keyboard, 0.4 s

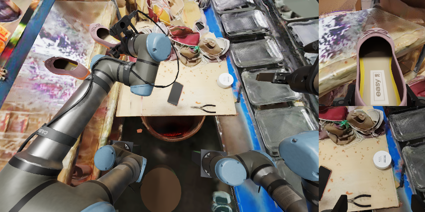R 391 432 228, 2 86 51, 99 3 -9, 88. L -216 456 431, -66 50 55, 64 0 77, 64. Camera 869, -5 96 28, 100 5 0

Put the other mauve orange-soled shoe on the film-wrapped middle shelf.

L> a109 f2 w20 k1 q14 l1 x24
